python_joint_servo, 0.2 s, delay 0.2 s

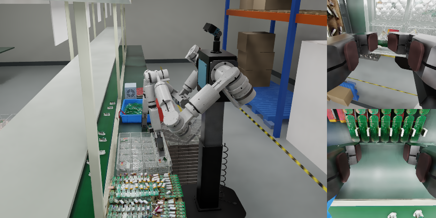R joints 126 -94 63 96 12 -125 33, 458 -346 17, 10 0 -100, 4 100 1, 101. L joints -140 -82 153 -107 -62 131 -89, 377 313 137, -15 24 -96, 1 -97 -24, 23. Camera 518 1776 955, -10 -93 -34, -99 10 0
right.servo_j([2.204, -1.636, 1.107, 1.675, 0.216, -2.178, 0.568])
right.gripper.move(0.101)
left.servo_j([-2.439, -1.427, 2.672, -1.874, -1.083, 2.278, -1.550])
left.gripper.move(0.023)

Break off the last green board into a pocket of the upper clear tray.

left.servo_j([-2.429, -1.469, 2.605, -1.882, -1.078, 2.362, -1.553])
left.gripper.move(0.029)
